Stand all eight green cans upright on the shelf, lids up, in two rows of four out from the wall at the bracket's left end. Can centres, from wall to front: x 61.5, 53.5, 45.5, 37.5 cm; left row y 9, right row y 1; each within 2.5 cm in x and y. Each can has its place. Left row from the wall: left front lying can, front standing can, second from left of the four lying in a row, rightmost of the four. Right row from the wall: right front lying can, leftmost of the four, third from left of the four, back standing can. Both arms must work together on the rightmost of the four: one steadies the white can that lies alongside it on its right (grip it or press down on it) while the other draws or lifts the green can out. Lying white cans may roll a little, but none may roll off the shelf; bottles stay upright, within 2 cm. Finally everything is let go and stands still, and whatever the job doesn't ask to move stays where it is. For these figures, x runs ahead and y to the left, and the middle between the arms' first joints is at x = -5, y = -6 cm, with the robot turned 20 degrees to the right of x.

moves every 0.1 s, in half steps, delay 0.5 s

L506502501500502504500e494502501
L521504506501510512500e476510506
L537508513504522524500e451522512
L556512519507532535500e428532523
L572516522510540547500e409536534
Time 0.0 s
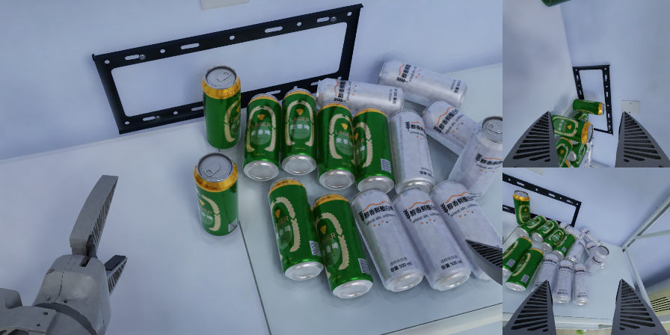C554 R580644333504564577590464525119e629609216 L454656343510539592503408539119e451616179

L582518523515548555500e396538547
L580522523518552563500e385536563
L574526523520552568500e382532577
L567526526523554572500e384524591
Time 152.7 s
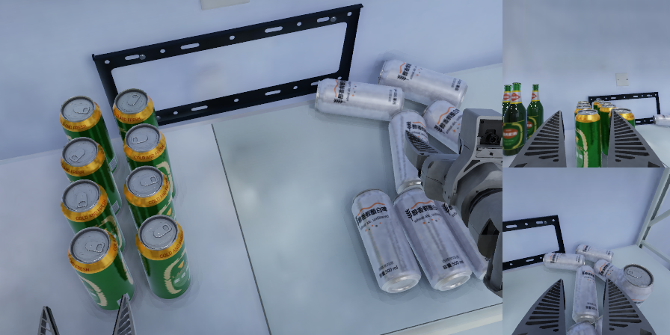C554 R569667385503554584600500496073e629571283 L448662315483484597598503518083e435621184

hold
hold
hold
hold
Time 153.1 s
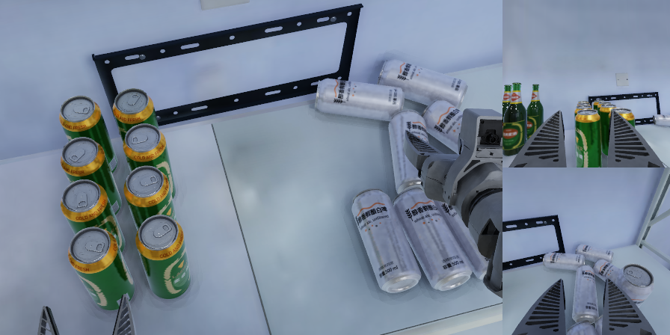C554 R569667385503554584600500496073e629571283 L448662315483484597598503518083e435621184

hold
hold
hold
hold
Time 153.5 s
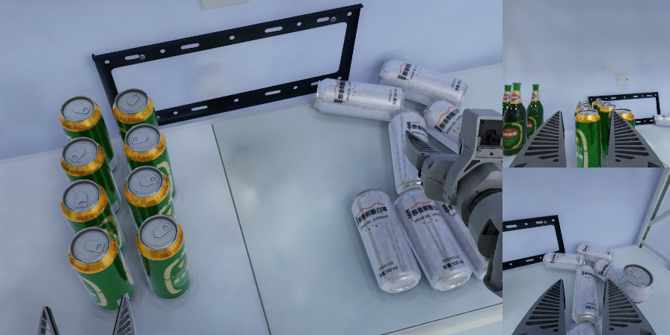C554 R569667385503554584600500496073e629571283 L448662315483484597598503518083e435621184

done
